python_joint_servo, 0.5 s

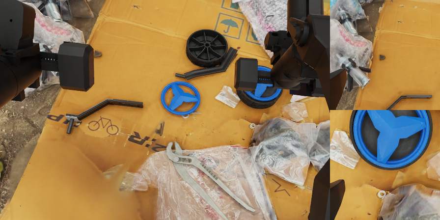R joints 1 117 101 -63 0 0, 435 -200 109, 19 1 -98, 3 -100 0, 86. L joints 0 69 75 -44 0 0, 349 211 300, 79 1 -61, 0 -100 -1, 86. Camera 80 -8 700, 42 5 -91, 13 -99 0
right.servo_j([0.025, 2.039, 1.765, -1.106, 0.001, -0.009])
right.gripper.move(0.086)
left.servo_j([0.005, 1.198, 1.305, -0.771, -0.002, 0.006])
left.gripper.move(0.086)

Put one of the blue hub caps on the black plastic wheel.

finish()
